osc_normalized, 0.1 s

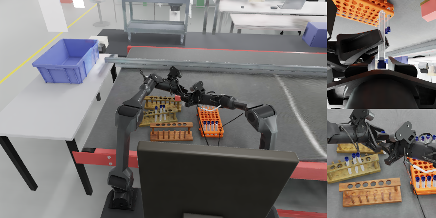R 461 -6 202, 61 73 -32, -77 64 2, 12. L 464 1 245, 39 -77 -51, 89 46 -1, 23. Camera -548 135 927, 78 -2 -63, -2 -100 0

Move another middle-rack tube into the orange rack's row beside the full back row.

[0.003, 0.000, 0.001, 0.000, 0.000, 0.000, 0.89, 0.000, 0.000, 0.000, -0.001, 0.000, 0.007, 0.11]
